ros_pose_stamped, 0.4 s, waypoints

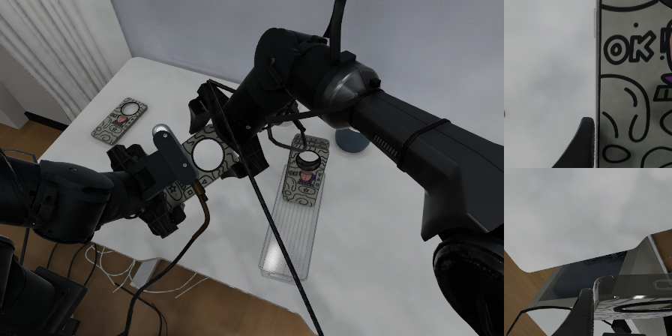R 280 117 304, -6 49 -87, -49 -77 -40, 80. L 215 183 256, 56 6 -82, -49 -77 -40, 80. Camera 19 -41 713, 51 19 -84, 34 -94 0
right_pose: {position: {x: 0.2800, y: 0.1171, z: 0.3036}, orientation: {x: -0.937, y: 0.239, z: 0.095, w: 0.236}}
right_gripper: {position: 0.0798}
left_pose: {position: {x: 0.2154, y: 0.1826, z: 0.2562}, orientation: {x: -0.903, y: 0.311, z: -0.269, w: 0.126}}
left_gripper: {position: 0.0799}

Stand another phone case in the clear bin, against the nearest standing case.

right_pose: {position: {x: 0.2799, y: 0.1170, z: 0.3030}, orientation: {x: -0.937, y: 0.240, z: 0.095, w: 0.236}}
right_gripper: {position: 0.0698}
left_pose: {position: {x: 0.2153, y: 0.1818, z: 0.2561}, orientation: {x: -0.903, y: 0.312, z: -0.269, w: 0.126}}
left_gripper: {position: 0.0983}
